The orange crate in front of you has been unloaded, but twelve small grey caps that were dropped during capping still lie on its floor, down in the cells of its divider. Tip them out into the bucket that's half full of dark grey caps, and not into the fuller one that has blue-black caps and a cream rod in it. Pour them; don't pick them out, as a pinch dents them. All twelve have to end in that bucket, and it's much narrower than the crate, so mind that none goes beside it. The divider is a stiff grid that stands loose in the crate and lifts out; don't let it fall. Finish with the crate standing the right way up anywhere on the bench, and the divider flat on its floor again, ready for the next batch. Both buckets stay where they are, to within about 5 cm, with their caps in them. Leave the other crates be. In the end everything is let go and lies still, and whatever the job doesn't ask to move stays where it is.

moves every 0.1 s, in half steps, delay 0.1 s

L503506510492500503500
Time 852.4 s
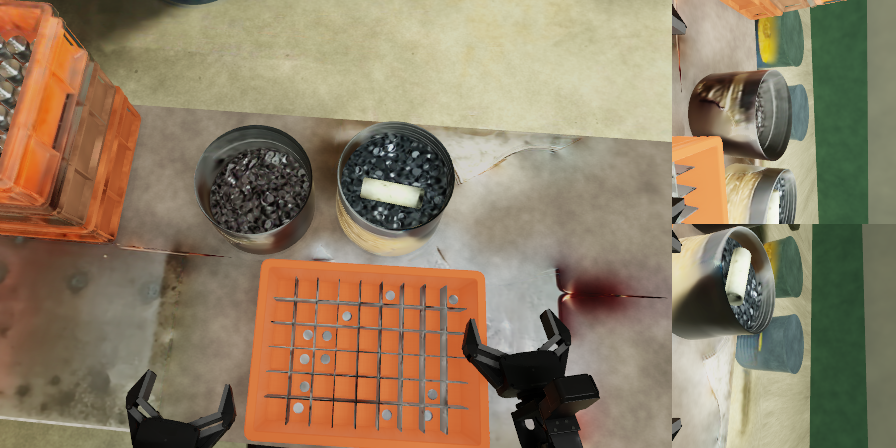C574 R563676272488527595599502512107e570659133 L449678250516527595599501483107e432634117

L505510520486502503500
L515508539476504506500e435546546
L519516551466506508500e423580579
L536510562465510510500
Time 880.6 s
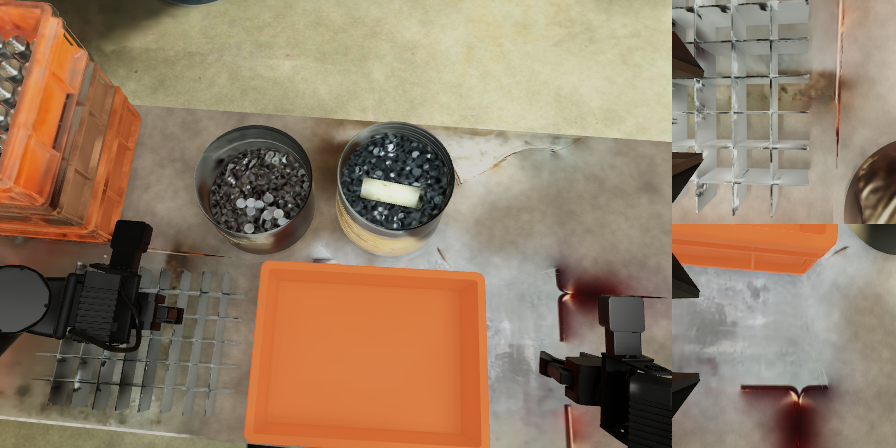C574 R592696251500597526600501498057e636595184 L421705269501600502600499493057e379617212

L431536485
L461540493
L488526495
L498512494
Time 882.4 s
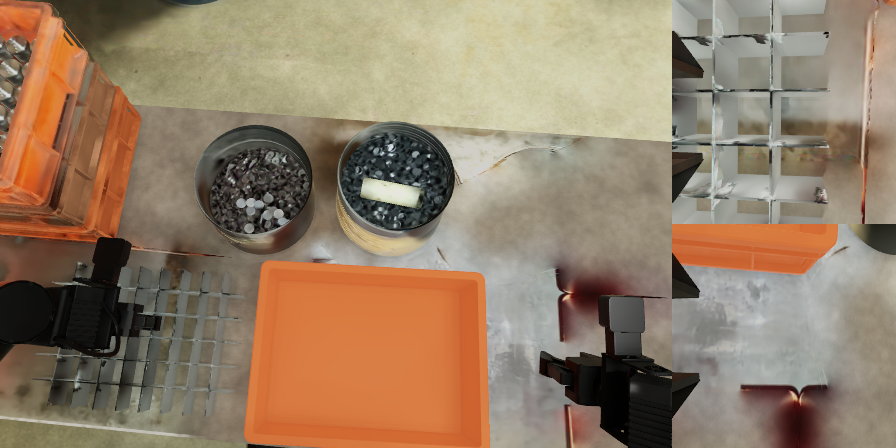C574 R592696251500597526600501498057e636595184 L408726267500600501600500494057e380621212

L500522498498500500474
L502508498498500500474
L502500500500500500482
L500500500500500500489
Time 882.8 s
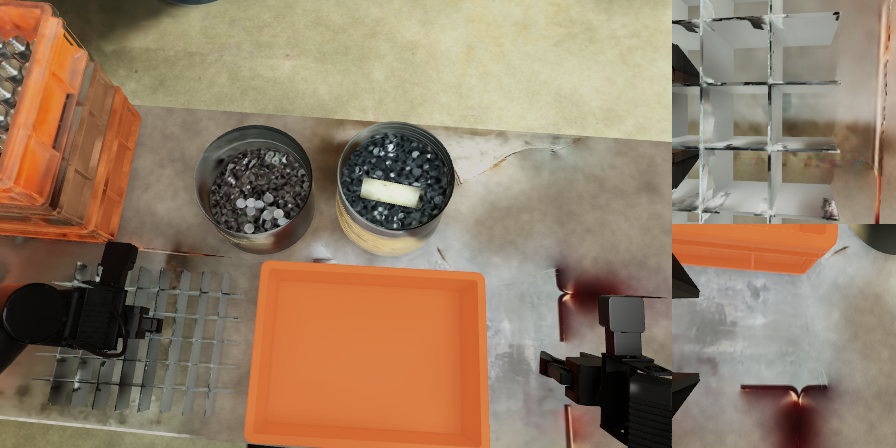C574 R592696251500597526600501498057e636595184 L408730266500600500600500494043e381623213

L500500500500500500489
L500500500500500500489
L500480500
L500458500
L498416506
L499386510
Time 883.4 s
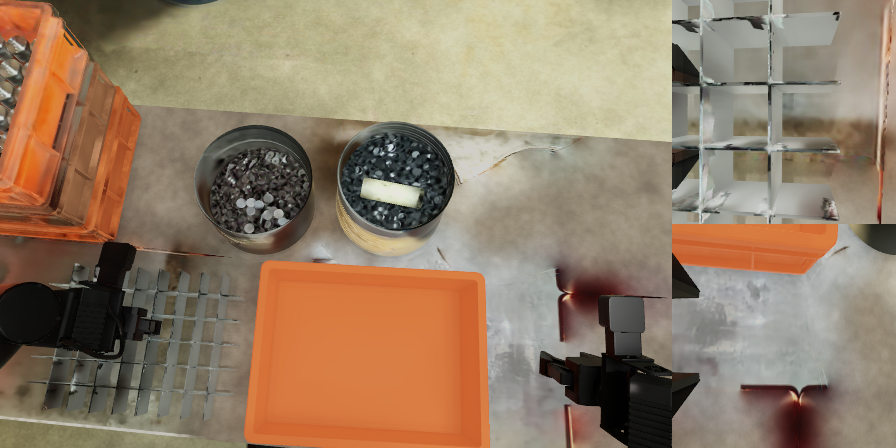C574 R592696251500597526600501498057e636595184 L409727265500600499600500494043e380622212

L503374512
L511376511
L537404508
L559432506
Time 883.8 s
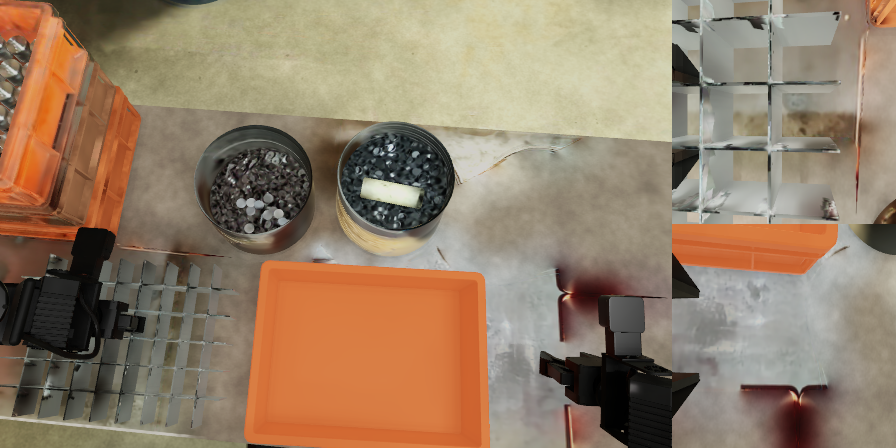C574 R592696251500597526600501498057e636595184 L411702265500600498600500494043e377614208

L596466498
L620486494
L637498487e525546538
L637502487e533554546
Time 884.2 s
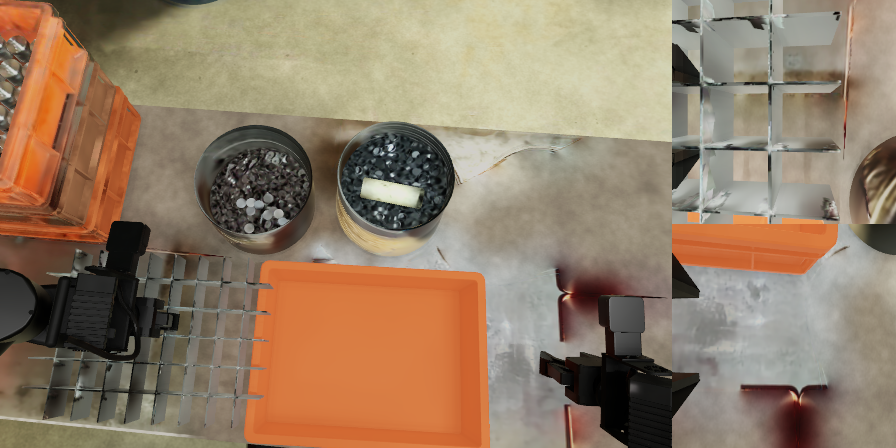C574 R592696251500597526600501498057e636595184 L427696266499600500600501495043e378614211

L643504484
L643502484
L641502485
L641502485
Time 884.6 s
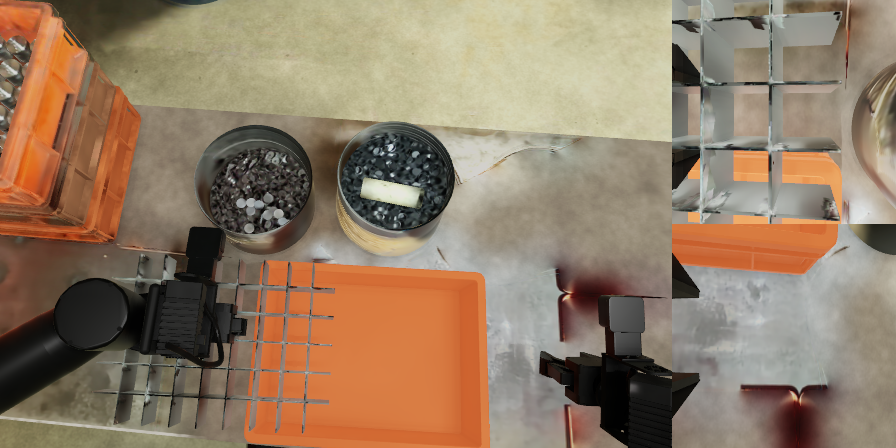C574 R592696251500597526600501498057e636595184 L457696264499600500600501495043e388626223

L641502485
L641500485e589526572
L641500487e597506578
L636498493
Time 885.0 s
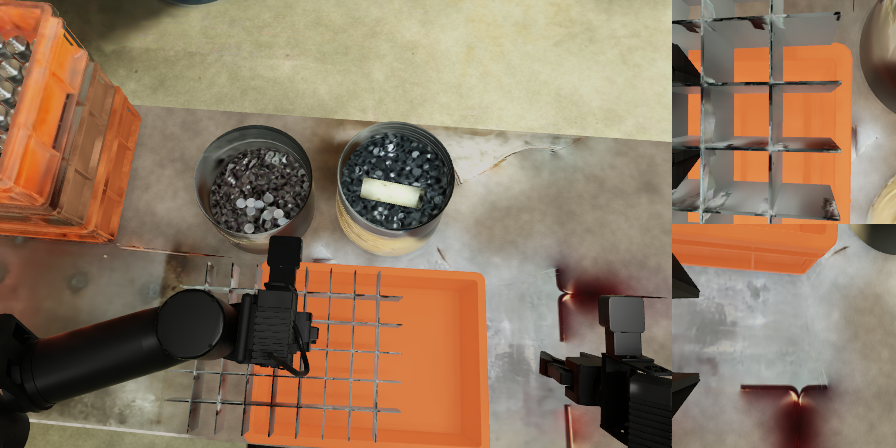C574 R592696251500597526600501498057e636595184 L485698260500600499600500495043e404635236

L630496493502502500490
L624498492e608494553
L594498496
L566496500
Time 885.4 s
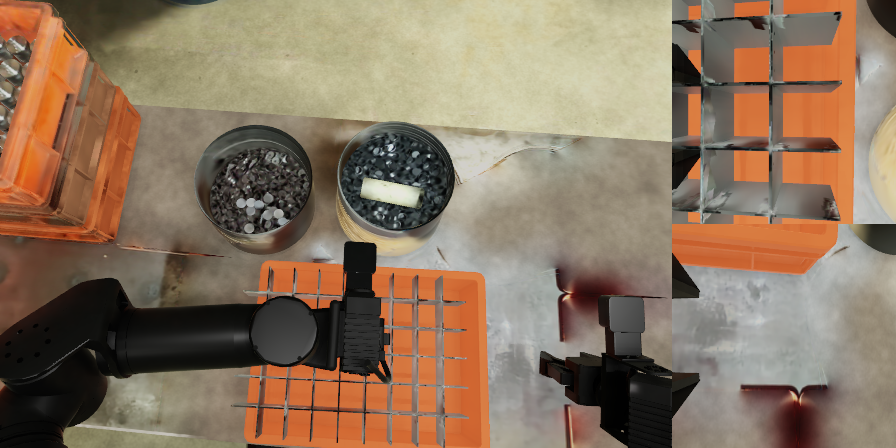C574 R592696251500597526600501498057e636595184 L510698258500600499600500495043e424635247

L532498500e531484516
L512498501e511482511
L498496506
L500496502
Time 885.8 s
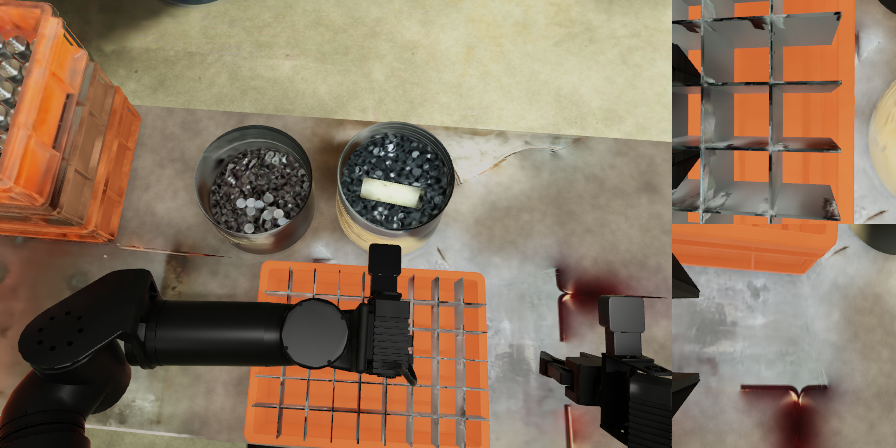C574 R592696251500597526600501498057e636595184 L516698258500600499600500494043e431634250

L500496502
L500496502
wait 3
L502514500
L502530498
L498556496
L498570496e512494505
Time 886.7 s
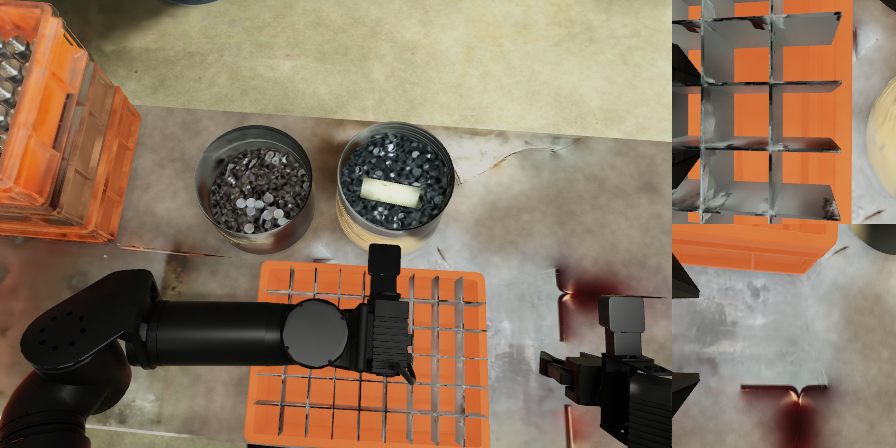C574 R592696251500597526600501498057e636595184 L516701259501600500600499494043e431634250

L496584494e518496505
L494588502
L496588500
L498586494
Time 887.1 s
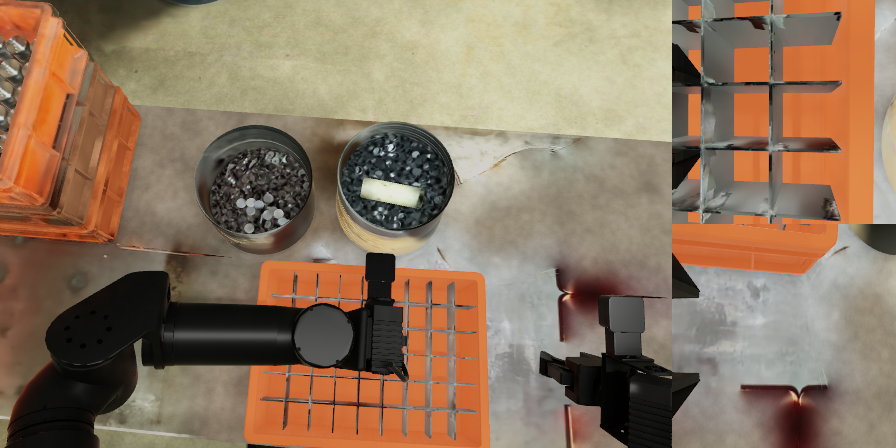C574 R592696251500597526600501498057e636595184 L516717259501600500600499494043e434635250

L498560494
L498538494
L500516498
L498508498
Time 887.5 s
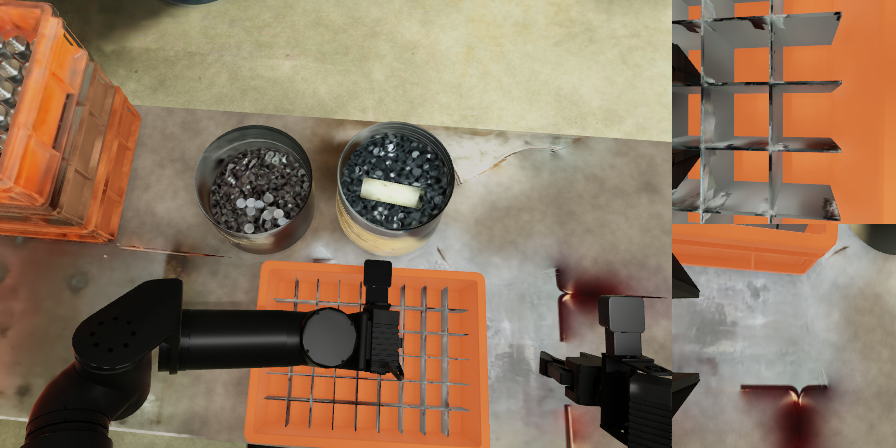C574 R592696251500597526600501498057e636595184 L516728258500600500600500494043e437639248

hold
hold
hold
hold
L500502498500500500516
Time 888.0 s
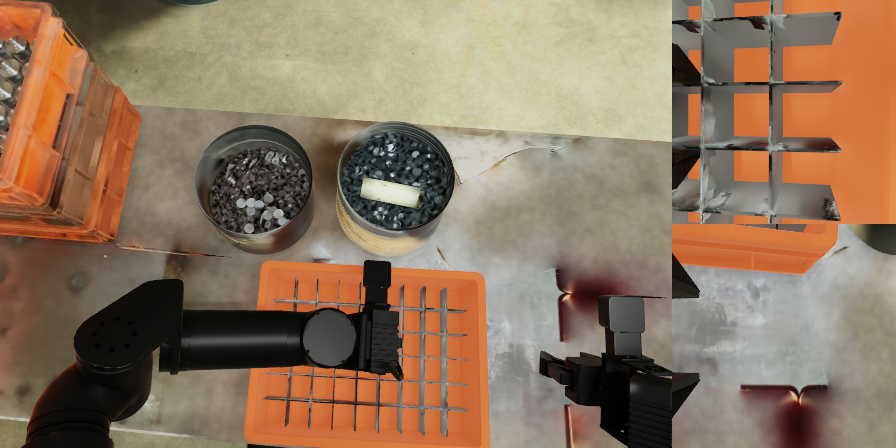C574 R592696251500597526600501498057e636595184 L516728258500600500600500494043e437640248

L500500500500500500516
L500500500500500500512
L500502500
L500484500
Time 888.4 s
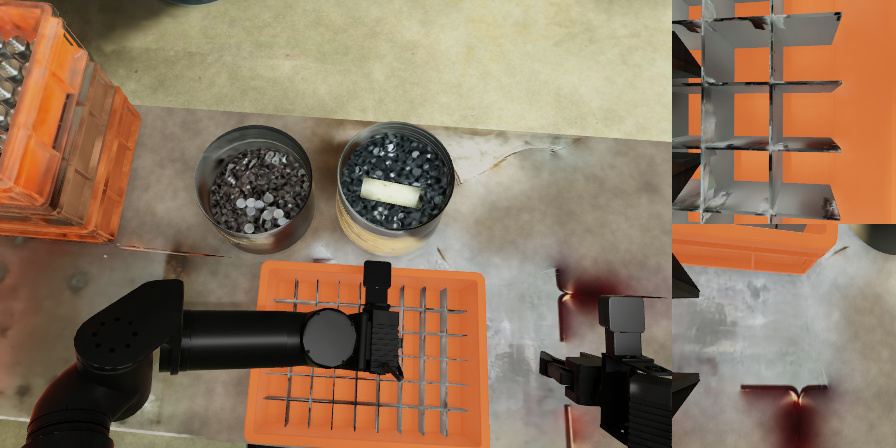C574 R592696251500597526600501498057e636595184 L516728258500600500600500494057e437639248

L500466500
L500428502
L500402504
L503392508
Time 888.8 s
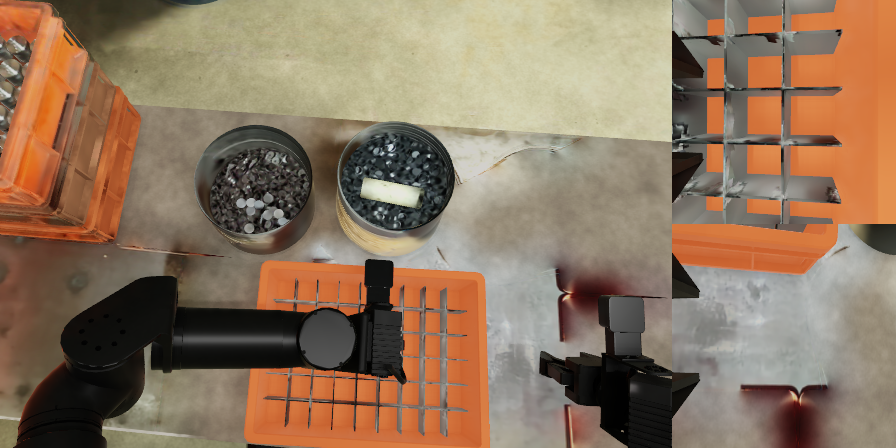C574 R592696251500597526600501498057e636595184 L516719257499600499600501494057e435636249

L501392508
L501416508e490440525
L501440508e498440524
L497470508
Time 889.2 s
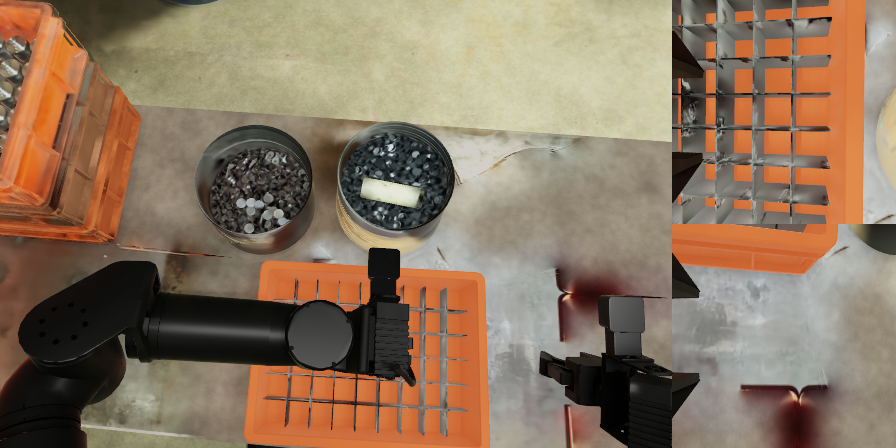C574 R592696251500597526600501498057e636595184 L516702257501600498600499495057e432629252

L498488504
hold
hold
hold
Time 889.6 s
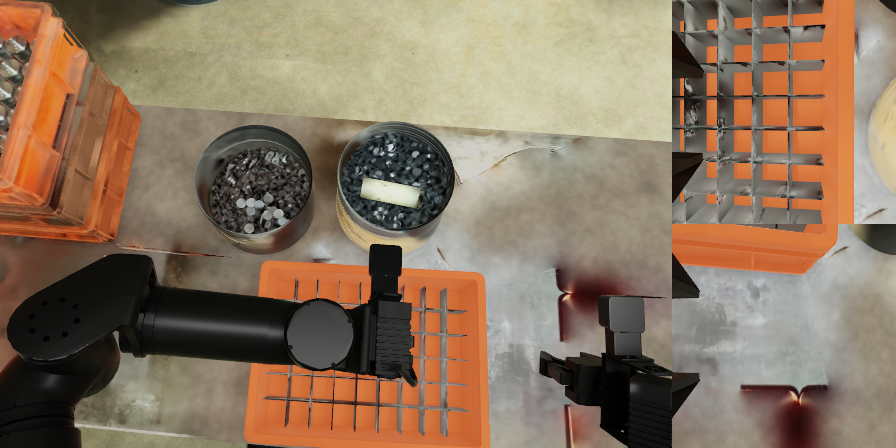C574 R592696251500597526600501498057e636595184 L516698258500600500600500494057e432624254

hold
hold
hold
hold
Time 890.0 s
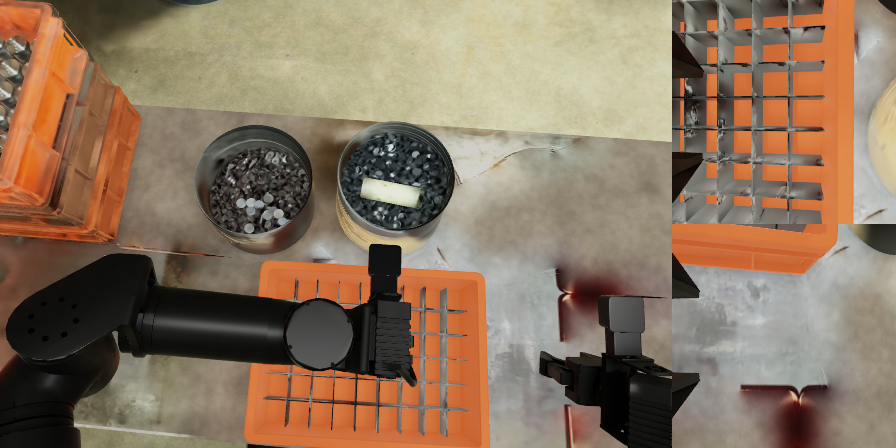C574 R592696251500597526600501498057e636595184 L516698258500600500600500494057e432624254

hold
hold
hold
hold
